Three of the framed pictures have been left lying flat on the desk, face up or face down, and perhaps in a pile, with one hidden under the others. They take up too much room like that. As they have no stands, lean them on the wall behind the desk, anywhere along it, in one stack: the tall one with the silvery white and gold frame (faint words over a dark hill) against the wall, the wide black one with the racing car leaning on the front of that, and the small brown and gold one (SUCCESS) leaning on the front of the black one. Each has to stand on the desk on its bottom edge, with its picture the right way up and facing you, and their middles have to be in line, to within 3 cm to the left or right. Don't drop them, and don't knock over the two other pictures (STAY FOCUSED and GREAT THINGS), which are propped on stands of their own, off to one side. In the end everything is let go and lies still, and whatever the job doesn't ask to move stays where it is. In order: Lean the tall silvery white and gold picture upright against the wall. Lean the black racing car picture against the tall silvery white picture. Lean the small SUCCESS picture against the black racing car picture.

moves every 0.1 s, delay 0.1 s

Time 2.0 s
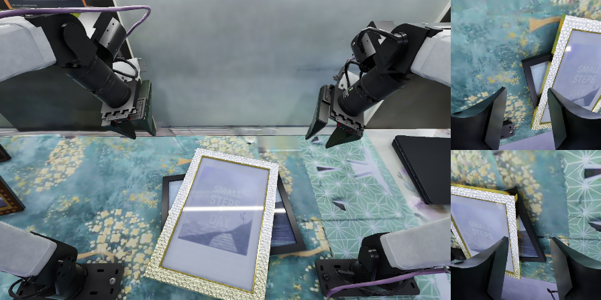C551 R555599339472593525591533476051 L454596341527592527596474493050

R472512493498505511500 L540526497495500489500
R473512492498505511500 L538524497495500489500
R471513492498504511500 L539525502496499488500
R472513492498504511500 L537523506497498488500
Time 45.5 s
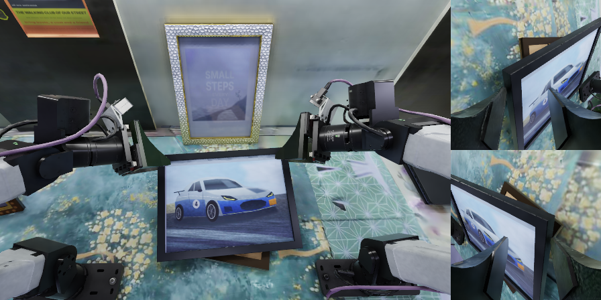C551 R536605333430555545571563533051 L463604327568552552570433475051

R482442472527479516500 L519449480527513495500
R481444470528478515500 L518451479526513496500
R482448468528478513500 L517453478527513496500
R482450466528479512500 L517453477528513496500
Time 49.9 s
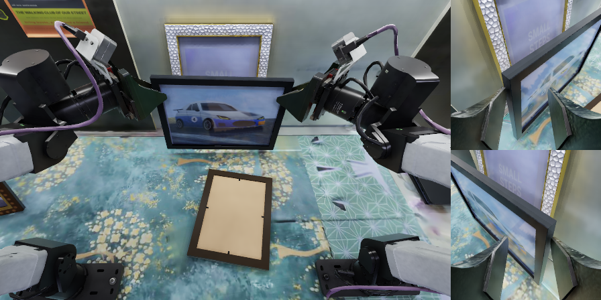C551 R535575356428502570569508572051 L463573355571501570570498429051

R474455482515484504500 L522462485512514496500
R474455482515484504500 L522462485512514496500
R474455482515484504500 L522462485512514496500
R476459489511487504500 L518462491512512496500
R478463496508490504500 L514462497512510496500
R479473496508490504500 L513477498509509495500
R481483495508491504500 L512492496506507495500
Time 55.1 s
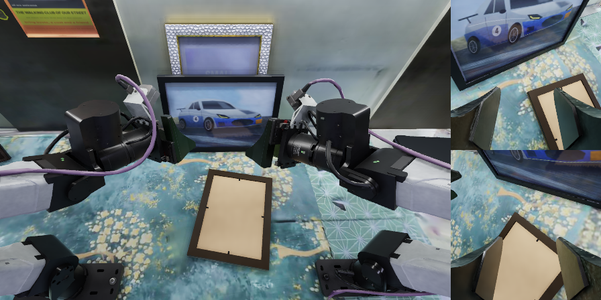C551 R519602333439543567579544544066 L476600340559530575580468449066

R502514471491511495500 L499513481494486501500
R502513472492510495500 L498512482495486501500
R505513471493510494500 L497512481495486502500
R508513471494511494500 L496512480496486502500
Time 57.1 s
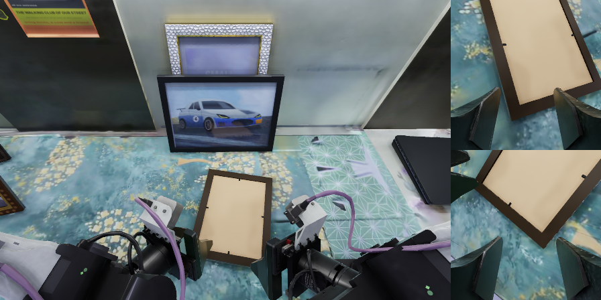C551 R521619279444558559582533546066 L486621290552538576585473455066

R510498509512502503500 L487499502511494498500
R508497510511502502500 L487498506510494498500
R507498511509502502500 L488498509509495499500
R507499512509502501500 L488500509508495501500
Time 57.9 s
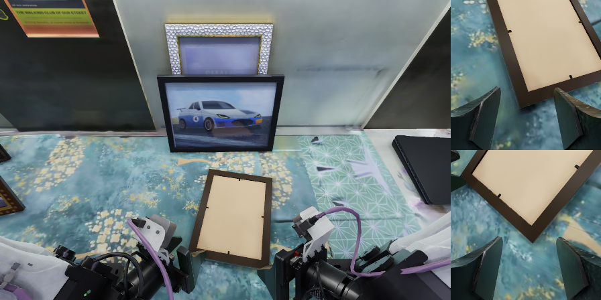C551 R525624278443555561582530549066 L483626287552534578585478452066

R500492508507502503500 L495491508506496497500
R500491509507502503500 L496491508506496497500
R499491509507502503500 L496491508506496498500
R499490509506501503500 L495491509506495498500
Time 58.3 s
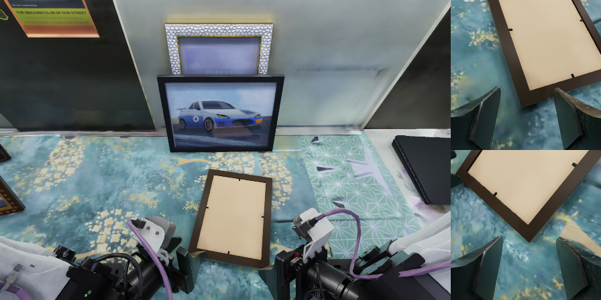C551 R525625278444555562582529549066 L482627287553534578585478452066

R499490509506501503500 L495491509506495498500
R499490509506501503500 L495491509506495498500
R500491509506501503500 L495491509507496499500
R500491509507501502500 L495491509507496499500
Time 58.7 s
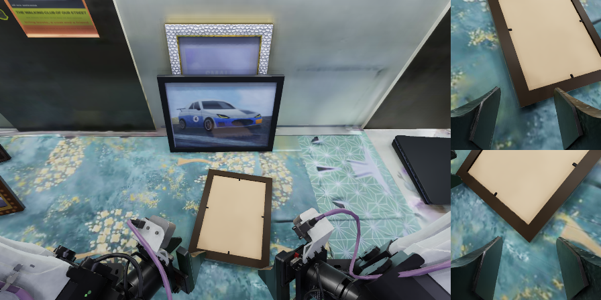C551 R525625278443555562582530549066 L483627287553534578585477452066

R500491509507501502500 L495491509507496499500
R500491509507501502500 L495491509507496499500
R500491509507501502500 L495491509507496499500
R500490509507501502500 L494491509507496499500
R500491508506501502500 L494491509507496499500
R500493506504501502500 L494491509507495499500
R500494505503501501500 L494491509507495499500
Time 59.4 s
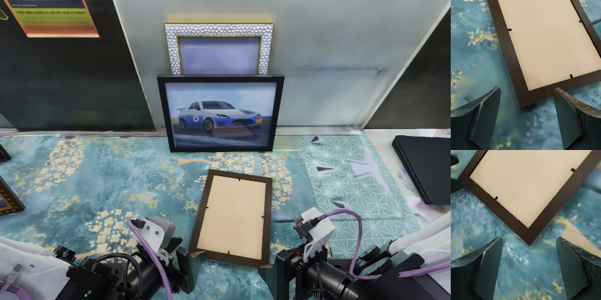C551 R525624279443552563582530549066 L483627287553534578585477453066

R500494504503501501500 L494491509507496499500
R500494504503500501500 L494492509507496500500
R500494504503500501500 L494492509507496500500
R500495504503500501500 L494492509507496500500
R500495504503500501500 L494492509507496500500
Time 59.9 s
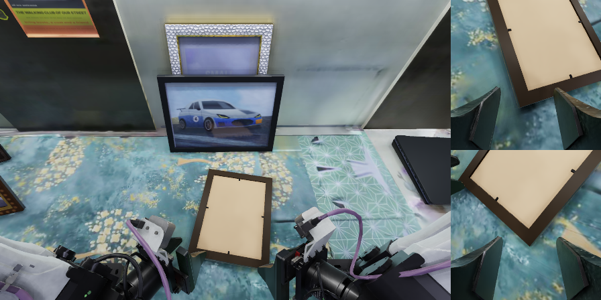C551 R525624279443552564582530549066 L483627287553533578585476453066

R500495504503500501500 L494492509507496500500
R500495504503501501500 L494492509507496500500
R500495504503500501500 L494492509507496500500
R500495504503500501500 L495493509506496500500
R500495504503500501500 L495494507505497500500
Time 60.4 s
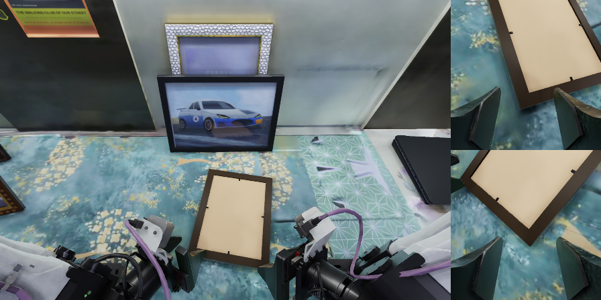C551 R525624279443552564582530549066 L482626288552531579585477453066

R500495504503500500500 L496496505504498501500
R500496504503500500500 L496497504503498501500
R501496504503501500500 L497498503
R501497504 L497498503
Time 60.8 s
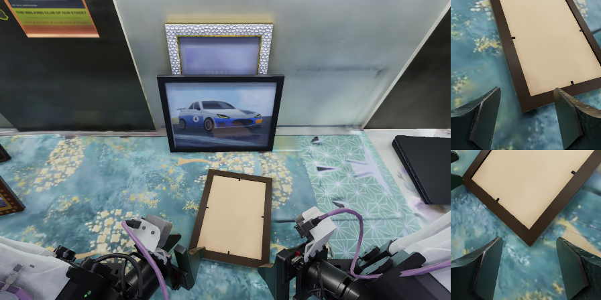C551 R525624279442551564582530549066 L482625288551529581586477454066

R501497504 L497499502
R501497503 L498499502
R501497503 L498499502
R500503506503501500500 L496503506503498501500
R499509509504502500500 L493508509504497501500
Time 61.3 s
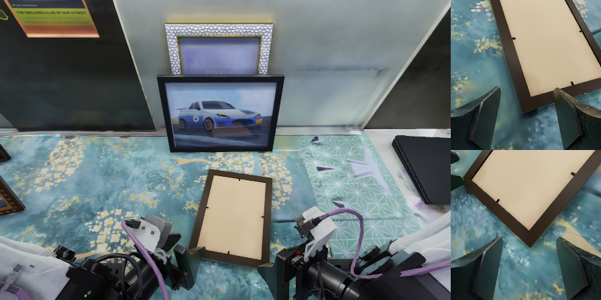C551 R525624279442551564582530550066 L482625289551529581586477454066

R499513510504502500500 L494510510505497501500
R496512508504501500500 L498507509504497499500
R495509505502500501500 L503504506502497497500
R494508502500500501500 L505504504501498497500
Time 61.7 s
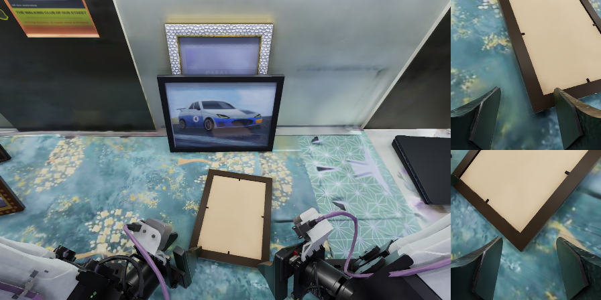C551 R525628281444550566582527550066 L480629290549528583587482454066

R494508500499500500500 L507504501500499497500
R493509499498500499500 L509504500499500498500
R493510497497499498500 L511505498498500499500
R494511496496498497500 L514505496497501500500
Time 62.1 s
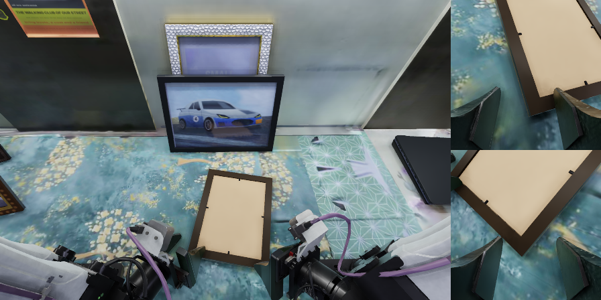C551 R524630282444549566582527550066 L482630290549526583587480455066

R493509495495498497500 L516506494495502500500
R492509495494498498500 L517507493494503500500
R491508494494498499500 L517507491493504500500
R490506492493498500500 L518507490492505499500
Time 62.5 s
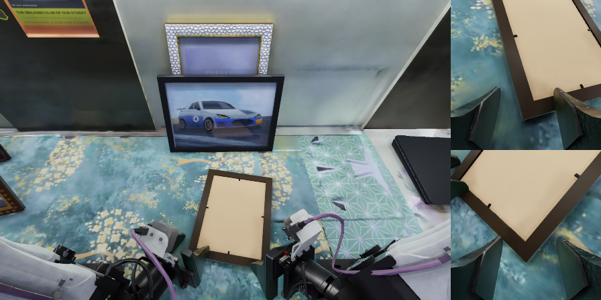C551 R521630282443549566582527550066 L484630290548525584587479456066

R492506492493498500500 L517507489491505498500
R492504492493498501500 L518506489491505497500
R491504491493498501500 L519505488490505496500
R490503491493499502500 L521504487490505495500
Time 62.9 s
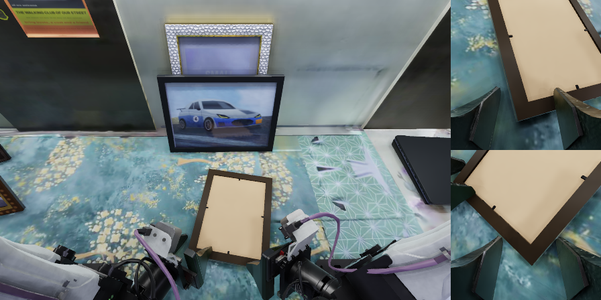C551 R520630282443549566582529550066 L485630290549525584587479455066

R490502491493499502500 L519504487490505496500
R491502491493499502500 L517504488491505496500
R492502491493499501500 L515505489491504497500
R492502491493499502500 L515505489491504497500
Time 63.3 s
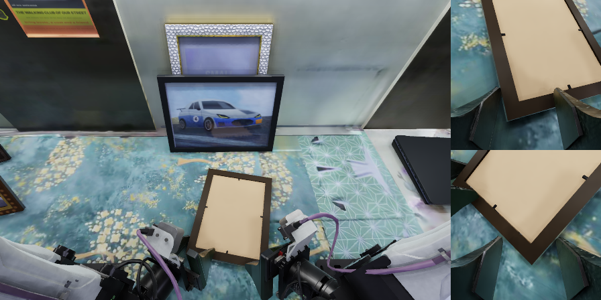C551 R519630282442548566581529550066 L487630289550525583586477455066

R492502491493499501500 L515505489491504497500
R492502491493499501500 L515505489491504497500
R492502491493499501500 L515505489491504497500
R492502491493499502500 L514504489491504496500
R492502491493499502500 L514504489491504496500
R492502491493499501500 L514504490491504496500
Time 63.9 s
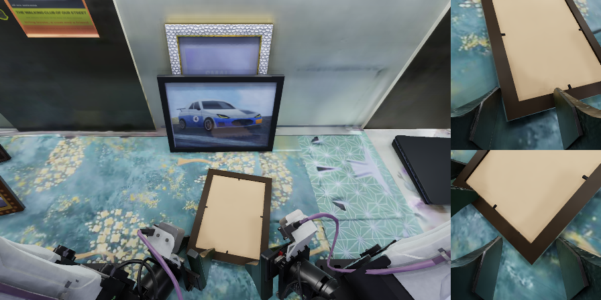C551 R519630282442548566581529550066 L487630289550525583586478455066

R482490490492500509500 L522497488491504491500
R472479490492502517500 L529489486490503485500
R472479490492502517500 L529489486490503485500
R474477491492502516500 L528486487490503485500
R476475493493502516500 L527483488490503485500
R477473493492502516500 L526482487489505485500
R478472494491502516500 L525481486488507486500
R480467494489501517500 L523477484487511488500
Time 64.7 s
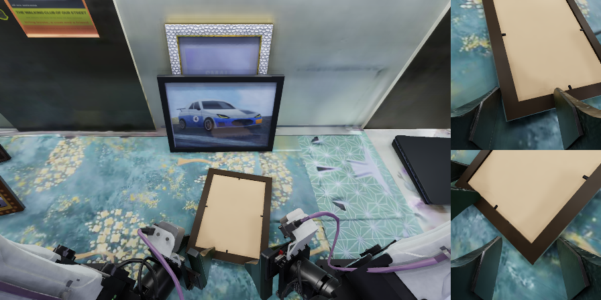C551 R519629282442548566581530550067 L487630290549526583587477456066

R481464493487500517500 L520475483487514490500
R482457493485499519500 L519471483486517491500
R483453494484498520500 L519470482486519491500
R483450494483498521500 L518470483487520491500
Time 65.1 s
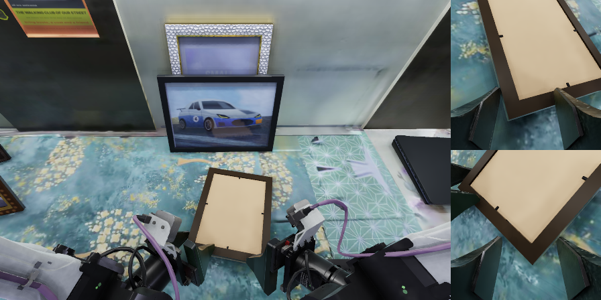C551 R519624283439548563579540546067 L487624290554529579584472453066

R482447493483497522500 L516471483488521492500
R483446493483495522500 L518465483488521490500
R484443493482493523500 L519459483488522489500
R485440494483492524500 L519456486488522488500
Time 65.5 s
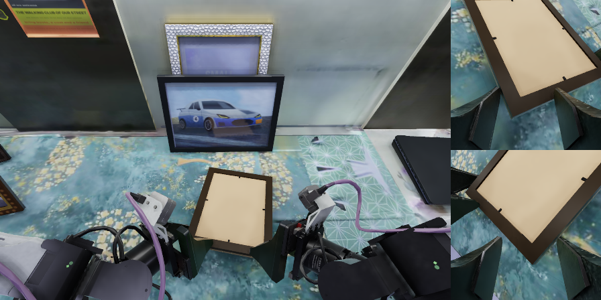C551 R520616285434548558574554540067 L487617291563533570577465447066

R486438495484490525500 L519453487489522487500
R485438496486490523500 L520452489488519488500
R484438496487489521500 L519453489487517488500
R482440496489489517500 L519456490486514490500
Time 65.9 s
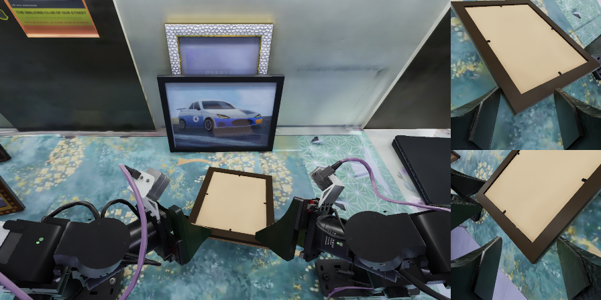C551 R522608289429547553568567530067 L487609293570536562571456446066

R481442496490489515500 L520457491485513490500
R480443497492488514500 L520457493484512491500
R480445499492488514500 L520458494484511490500
R482445501493488514500 L521456495483511489500
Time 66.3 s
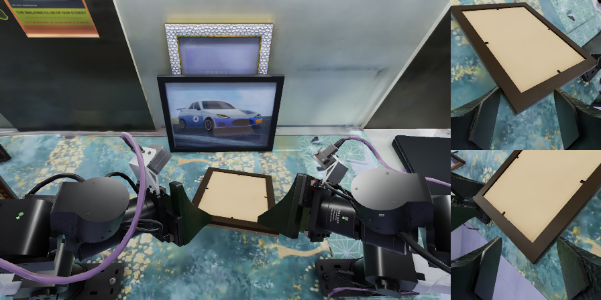C551 R522601293430552549568570522067 L487602297570543557571450450066

R483447502493487513500 L521456495483511489500
R483447504493487512500 L520456497482511490500
R483448507492487511500 L520456497481511490500
R484447510493488510500 L519455500479510490500
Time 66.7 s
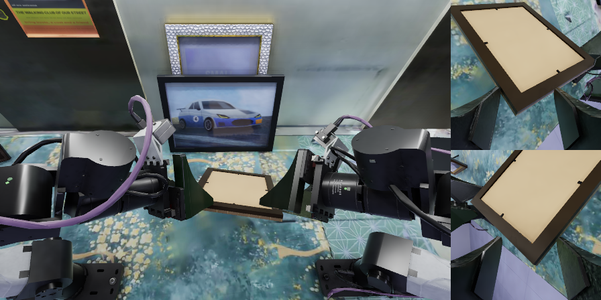C551 R523596298431557544568572513067 L488596301569551551572445458066

R485447513495488510500 L519455502478510489500
R485447515497489511500 L517457505477509489500
R485448516499489512500 L516458506477508488500
R484450516499490512500 L515460507477507488500
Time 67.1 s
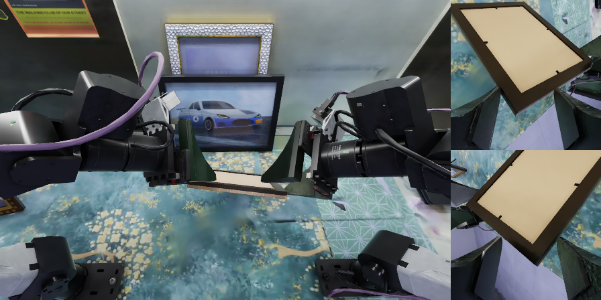C551 R524589306434565537571570502067 L489589309567563539574437474066

R483452516499490512500 L514462509478507488500
R483453518501491512500 L512463510484506488500
R482455518502491513500 L512464509489505487500
R483457516504492514500 L513464506494505486500
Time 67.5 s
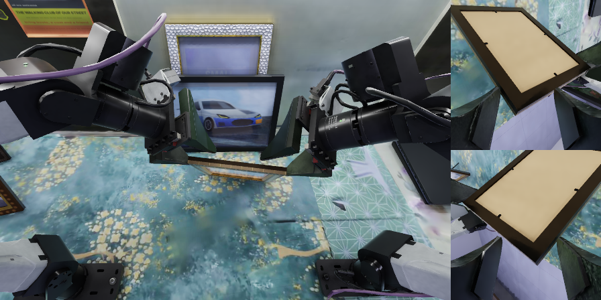C551 R524584314435569533572569497067 L489583318566568530573433490066

R483459512504492514500 L513467503497505487500
R481455516507494516500 L512461506504504484500
R478451521509496518500 L509454510510502482500
R478453517510496517500 L510457507510503483500
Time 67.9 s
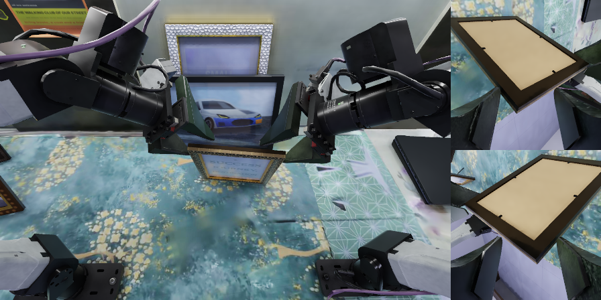C551 R524581319435568533571570496067 L488580322567568530572431495066

R479456513510495517500 L513458504510505483500
R481460508509495516500 L514461500509506485500
R482462507508495515500 L515463498509507485500
R482462506508494515500 L515463497509507485500
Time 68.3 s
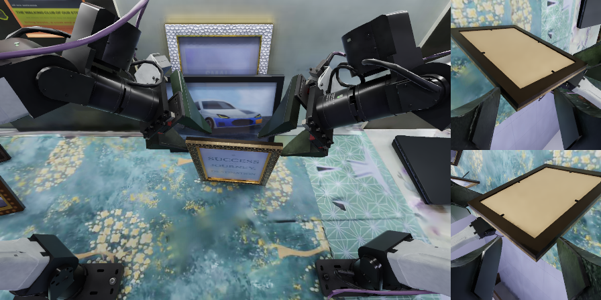C551 R523579321434566535570571496067 L487579324568566533571429496066

R482462507508494515500 L515463497508507485500
R482462507508494515500 L515463497508507485500
R482462506508494515500 L515463497508507486500
R482462506508494515500 L515464497508507486500
R482462506508494515500 L515464497508507486500
R481462506508494515500 L515464497508507486500
R481462506508494515500 L515463497508507486500
R482464505507494514500 L515464497508507486500
R482466503507493514500 L515465497508507486500
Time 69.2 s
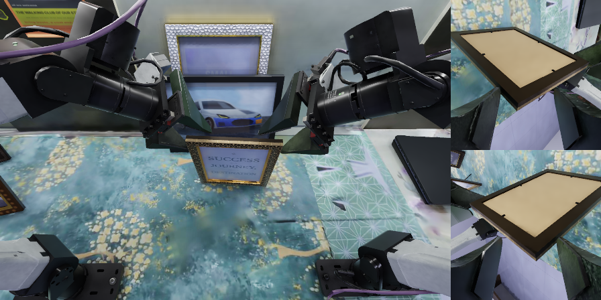C551 R523578322434566536569572496067 L487579324568565533570429495066

R482468503507493514500 L515466497508507486500
R482469502506493514500 L516466497508507486500
R482469502506493514500 L516467497507507486500
R482469502506493513500 L516467497507507487500
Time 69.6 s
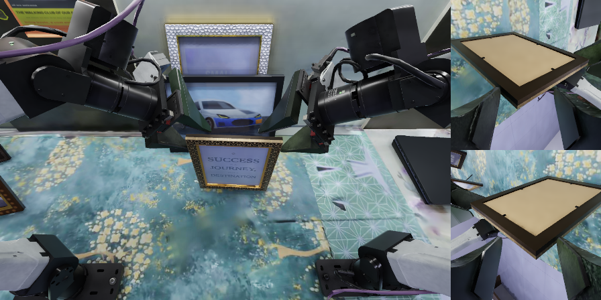C551 R523577322434565537569572497067 L487578324568565534570429495066

R482469502506493513500 L516468497507507487500
R482469502506493513500 L516468497507507487500
R483467498505494512500 L516464493506507487500
R483465495503495510500 L516459489504507488500
R483458496506495509500 L517454491505506489500
R482454497508495508500 L518451493506505490500
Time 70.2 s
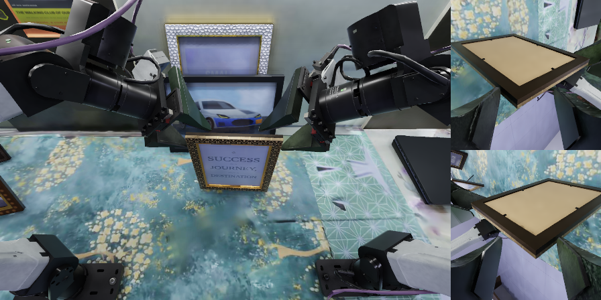C551 R523575322434565538569572497067 L487576324569564534570428494066

R477455509514494508500 L516454505510503491500
R472455521518493508500 L514458517514502491500
R471460524519492509500 L514464521514502491500
R469462532520491510500 L514467530516502491500
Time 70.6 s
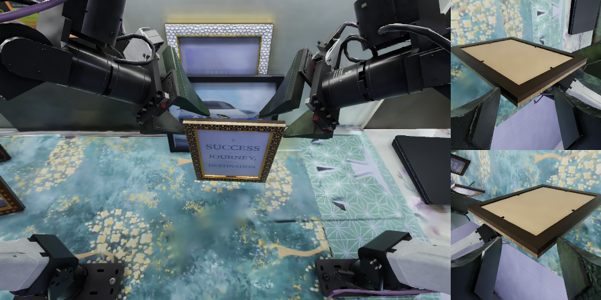C551 R522569326437565543572570501067 L486569326567562540570429492066

R467462537521491511500 L514466538518502490500
R466461544522491511500 L513465545520501490500
R466460545522491511500 L513464545521501490500
R470460535520491512500 L516464535520503490500
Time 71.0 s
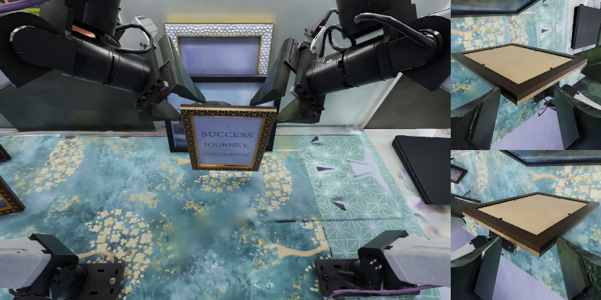C551 R519570336439563548575566507067 L484568336563561548573432492066

R470459530520492512500 L517466530519503490500
R470459525519492513500 L517468527518503490500
R469460524519492512500 L517470527517503490500
R469461521517491512500 L517472524516503491500
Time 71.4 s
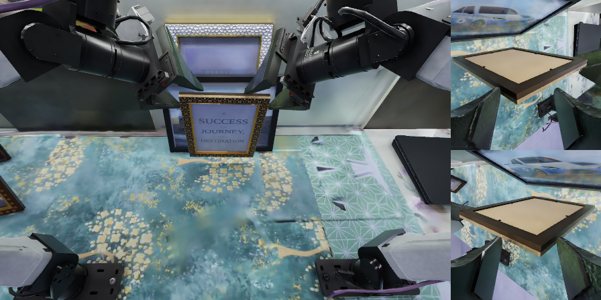C551 R518569344441561553576564511067 L482567342560558555574433490066

R471461515516491512500 L518474519514505491500
R471463506514490513500 L520475510512506491500
R472465499513489513500 L521476504511507491500
R472468494512489513500 L522478500511508491500
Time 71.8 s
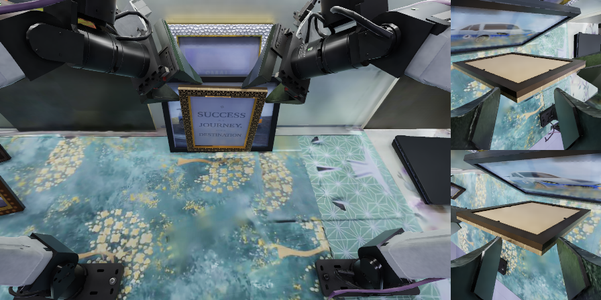C551 R517569349442558557577563514067 L481566347558555560574434488066

R472470491511489512500 L522480496510508491500
R472473487510488512500 L523481493510509491500
R472473485510488512500 L523480491510509491500
R472470487510488513500 L523476492510509490500
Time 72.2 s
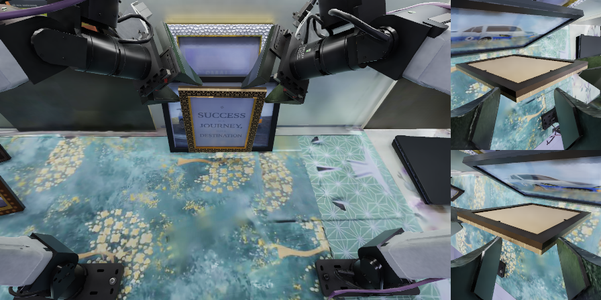C551 R517570349443558558577562514067 L481568348557555561575435489066

R472467489511488513500 L522472494511509490500
R472467491510488514500 L522471495511509490500
R472467491510488514500 L523472495510509490500
R472468490510488513500 L523472495510509489500
